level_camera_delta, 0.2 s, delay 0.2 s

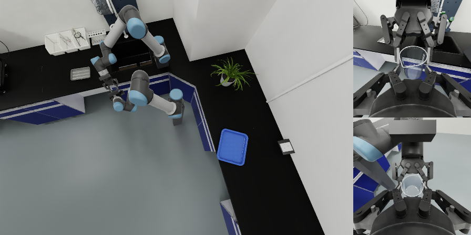R -599 1199 568, 32 71 -63, -89 0 -46, 55. L -595 1237 558, -38 57 72, 89 0 46, 72. Camera 1468, 0 97 24, 100 0 0

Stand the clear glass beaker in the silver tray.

R485501517500500500460 L509501484500500500513
